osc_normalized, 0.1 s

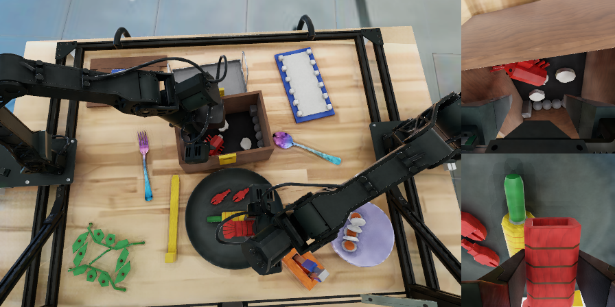R -196 -43 66, 1 43 -90, -100 0 -1, 35. L 40 31 84, -5 -47 -88, 100 -7 -2, 71. Camera -201 -3 748, 27 -1 -96, -5 -100 0

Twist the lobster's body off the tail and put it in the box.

[0.000, 0.000, 0.000, 0.000, 0.000, 0.000, 1.00, -0.001, -0.001, 0.063, 0.002, -0.004, 0.003, -0.80]
